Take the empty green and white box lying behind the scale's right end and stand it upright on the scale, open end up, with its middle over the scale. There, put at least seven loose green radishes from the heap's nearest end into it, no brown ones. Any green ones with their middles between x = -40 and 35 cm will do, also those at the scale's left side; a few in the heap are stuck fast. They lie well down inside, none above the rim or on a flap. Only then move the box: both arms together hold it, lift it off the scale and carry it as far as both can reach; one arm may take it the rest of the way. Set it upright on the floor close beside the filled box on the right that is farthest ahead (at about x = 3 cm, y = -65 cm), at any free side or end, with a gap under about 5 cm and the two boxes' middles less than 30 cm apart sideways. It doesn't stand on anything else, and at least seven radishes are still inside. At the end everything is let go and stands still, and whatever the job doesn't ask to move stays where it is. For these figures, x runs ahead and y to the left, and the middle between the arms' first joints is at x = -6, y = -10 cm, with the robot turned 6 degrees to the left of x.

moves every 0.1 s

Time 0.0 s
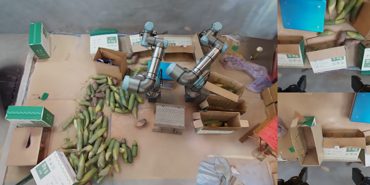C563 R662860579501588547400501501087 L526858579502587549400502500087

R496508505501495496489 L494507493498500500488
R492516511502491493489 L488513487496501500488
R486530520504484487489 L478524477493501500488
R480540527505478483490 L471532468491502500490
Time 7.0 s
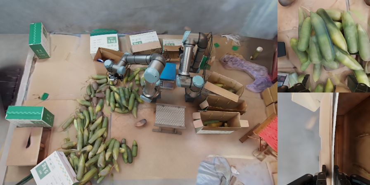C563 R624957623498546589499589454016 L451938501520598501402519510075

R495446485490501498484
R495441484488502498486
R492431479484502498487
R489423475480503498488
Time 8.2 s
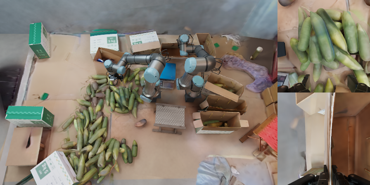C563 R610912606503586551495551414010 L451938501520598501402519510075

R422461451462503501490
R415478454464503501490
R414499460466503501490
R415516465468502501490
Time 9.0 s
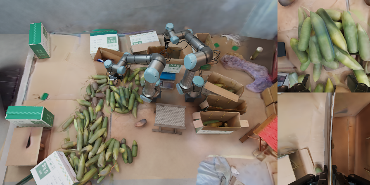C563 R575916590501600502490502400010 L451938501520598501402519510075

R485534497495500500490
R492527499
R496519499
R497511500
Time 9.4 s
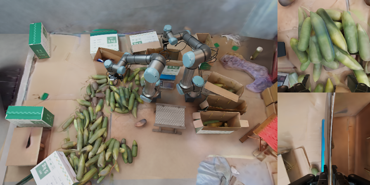C563 R573923590501600499490499400010 L451938501520598501402519510075

R498505500
R498503500
R498503499
R498502499
R498502498
R498502498
R498502498
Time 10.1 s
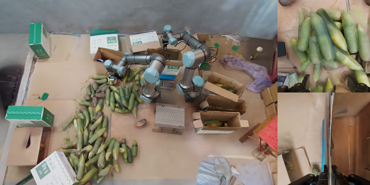C563 R573923590501600499490499400010 L451938501520598501402519510075

R498502498500500501535
R498502498500500501535
R498502498500500501535
R497502498499500501535
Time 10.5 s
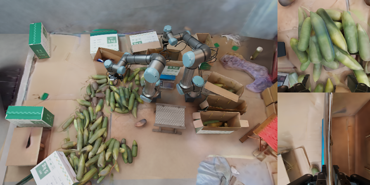C563 R573924590500600499490499400024 L451938501520598501402519510075

R499500500500500500528
R499500500500500500514
hold
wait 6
R500484501 L502503494502498501493
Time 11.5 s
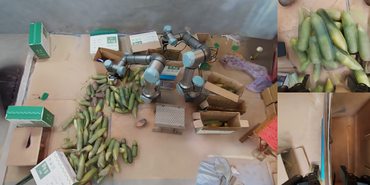C563 R572924590500600499490499400045 L451938501520598501402519510075

R500468501 L504507488503496502493
R505450501499505501505 L507512480506494503493
R510436501497511502505 L510515473508492505490
R520441501494522503505 L513520465511490506500
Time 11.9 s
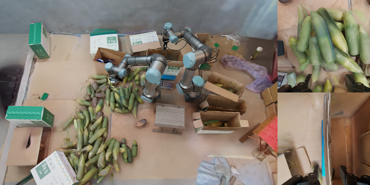C563 R573914590500600498486498401047 L452940497517598506402517506068

R528449501491532505505 L515523459513489507500
R535463501489541506500 L517526454515487508500
R540473502488547507500 L518528451516486508500
R543480503487550508500 L518528449517486509500
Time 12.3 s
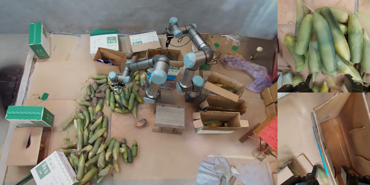C563 R581904591493599491457489410050 L455946487510598519401511498065

R544484503486552508500 L519529448517485509500
R544486503486553508500 L519529447517485509500
R545486503486553508500 L520530447517485509500
R545487503485554508500 L519528450516486508500
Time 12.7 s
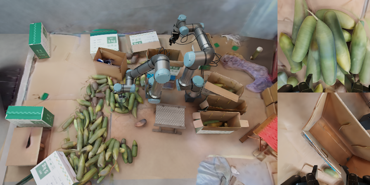C563 R592900592481597485425476439050 L459953474500594534401505487065

R545488503485554508500 L518527452515486508500
R543489503486552508500 L516524457513488507500
R542489503486550508500 L514522462512489507500
R536491503488543507500 L512518468510491506500
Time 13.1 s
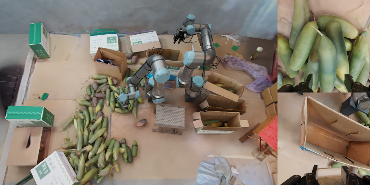C563 R602898592468594485408466480050 L463959463491589544403502477065

R530492502490536506500 L510515474508493505500
R521495501493525504500 L507510482506495503500
R513497500496516503500 L505507489504497502500
R507498500498509502500 L503504494
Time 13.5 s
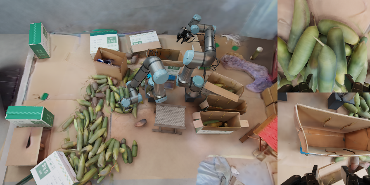C563 R608896593461591488408462504050 L465962458486586549404500472065

R503499499499504501500 L501502497
hold
hold
hold
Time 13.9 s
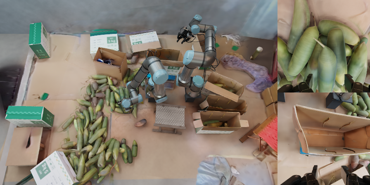C563 R608896593460591488408461507050 L465963457485586549404500471065

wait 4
L498509506500500500506
L496519512500500500506
L494529518500500500506
L494536522500500500506
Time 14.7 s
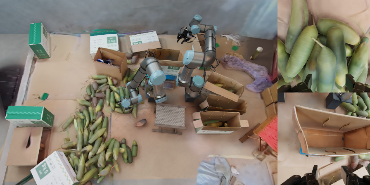C563 R608896593460591488408461507050 L464966460485586549404500471070

L493538523
L494538523
L495533520
L497527517
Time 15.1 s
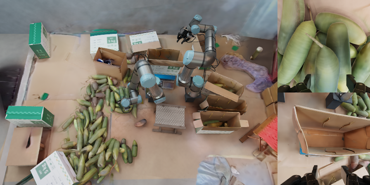C563 R608896592460591488408461507050 L462975465485586549404499471071

L498522514
L498519512
L499514508
L500509506
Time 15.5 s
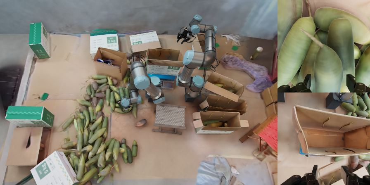C563 R608896593460591488408461507050 L461980468485586549404499471071

L500506503500500499460
L501503502500500499460
L501502501500500499460
hold
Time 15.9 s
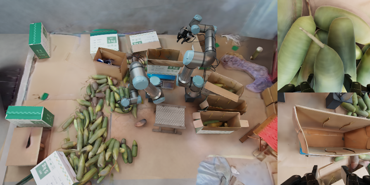C563 R608896593460591488408461507050 L461981468485586549404500471058

L500501500500500500460
L501500500500500500460
L501500500500500500460
L501500500500500500460
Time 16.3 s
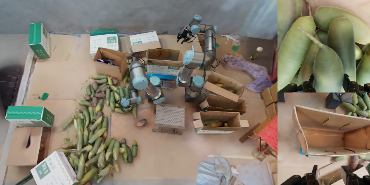C563 R608896593460591488408461507050 L461981468485586549404500471055

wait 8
L502484496
L503468492
L502439489500501500490
L499415487499502500490
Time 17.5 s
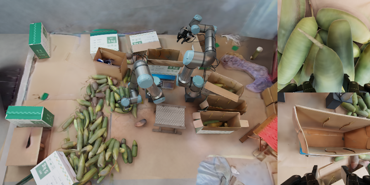C563 R608896593460591488408461507050 L462974467486586549404500472055

L485401506497508500490
L474395525495513499490
L461399549493519499490
L453404568492522498490
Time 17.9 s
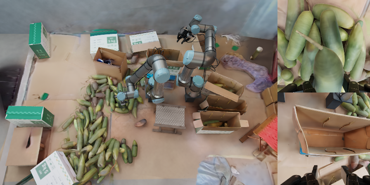C563 R608896593460591488408461507050 L457951471491588547402501481055

L456411584491525499490
L461415595491526499490
L473420604490527500490
L484423610490528500490
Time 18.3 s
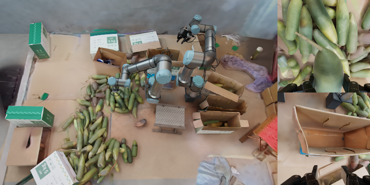C563 R608896593460591488408461507050 L447931493502591541400501502055

L498426614490529501490
L509429616490529501490
L522433616490529502490
L533436616490529503490
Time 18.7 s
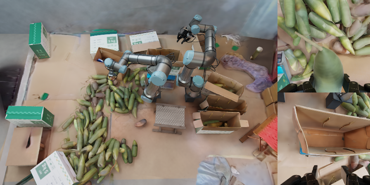C563 R608896593460591488408461507050 L448914520511594531404502526055

L546440613490529504490
L555443611490530505490
L568448605491530506490
L577452600491530507490
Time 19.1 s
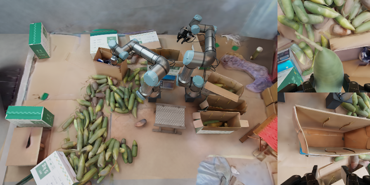C563 R608896593460591488408461507050 L461901547514597520413502549055

L588458593492531507490
L597462586492531508490
L606469577492531509490
L613475568493531509490
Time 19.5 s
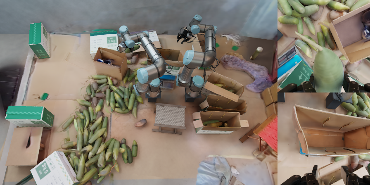C563 R608896593460591488408461507050 L484892568511599509428502570055

L620481556494532509490
L625485547495533509490
L629489533496534509490
L632492523497535508490
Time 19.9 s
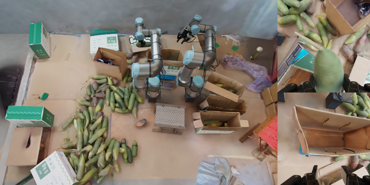C563 R608896593460591488408461507050 L514889580505600502450501587055

L633494507499536507490
L634496495499537505490
L627497482500536503490
L619498472500535502490
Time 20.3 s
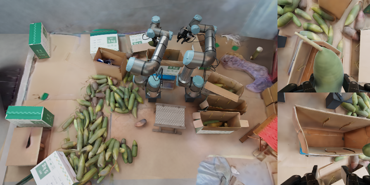C563 R608896593460591488408461507050 L546888580501600500478500598055

L599498470500530501490
L582498472501525501490
L555499479501517500490
L534499487501511500490
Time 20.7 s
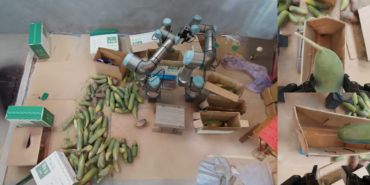C563 R608896593460591488408461507050 L566888573500600500500500600055

L518499492500506500490
L509499496
L504499498
L502498499
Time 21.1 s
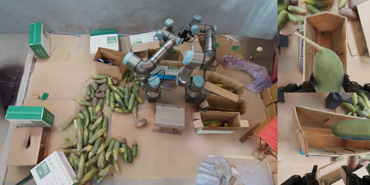C563 R608896593460591488408461507050 L569888572500600500504500600055

L501498500
hold
hold
hold
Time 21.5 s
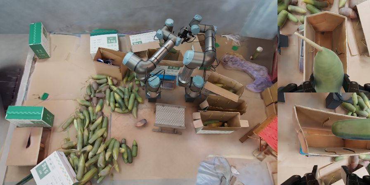C563 R608896593460591488408461507050 L570888572500600500504500600055

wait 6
L500517500
L500533499
L500554499
L500569498
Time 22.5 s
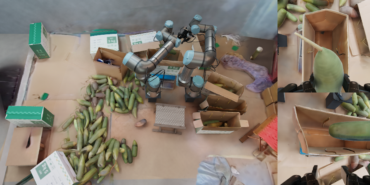C563 R608896593460591488408461507050 L570894572500600500504500600055

L500578498
L499584497
L499588498
L499591498
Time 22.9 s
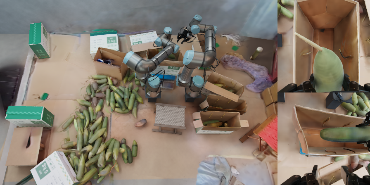C563 R608896593460591488408461507050 L570914572500600500504500600055

L499592499
L499592500
L499588499
L499585498
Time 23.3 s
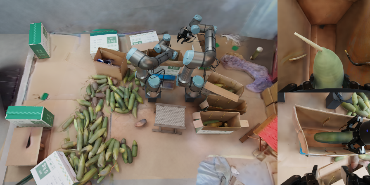C563 R608896593460591488408461507050 L570936572500600500504500600055

L499578498
L499573497
L499559497
L499547498
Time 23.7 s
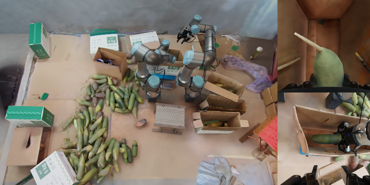C563 R608896593460591488408461507050 L569953572500600500504500600055

L500537498
L500530498
L500521499
L500514499
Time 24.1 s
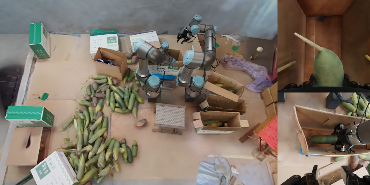C563 R608896593460591488408461507050 L569961571500600500504500600055

L500508499
L500504499
L500502499
hold
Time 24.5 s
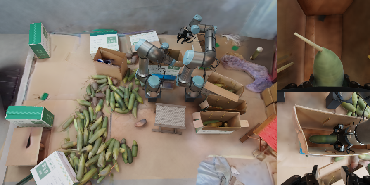C563 R608896593460591488408461507050 L569962571500600500504500600055

hold
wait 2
L500500500500499500514
L500500500500499500506
L500500500500499500506
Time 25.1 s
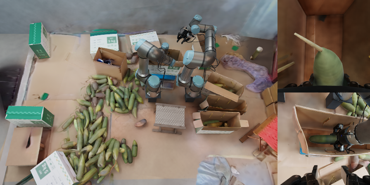C563 R608896593460591488408461507050 L569962571500600500504500600055

L500500500500500500506
L500500500500500500506
hold
hold
